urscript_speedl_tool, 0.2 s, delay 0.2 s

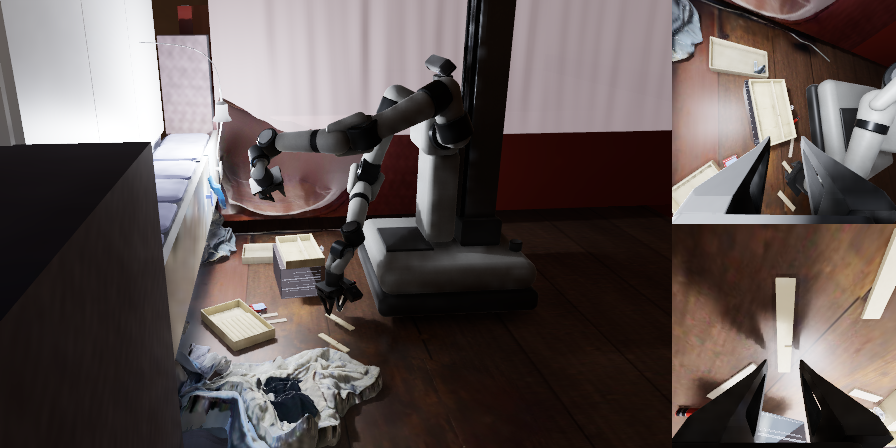R -6 884 1655, -1 100 1, -77 0 -64, 39. L -182 572 1821, 36 75 56, 90 -43 0, 36. Camera 913, 0 34 94, 100 0 0

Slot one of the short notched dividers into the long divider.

speedl(in_tool([0.000, -0.001, 0.017, 0.00, 0.00, 0.00]), a=5) # right
rq_move(142) # right
speedl(in_tool([0.000, 0.000, 0.000, 0.00, 0.00, 0.00]), a=5) # left
rq_move(148) # left
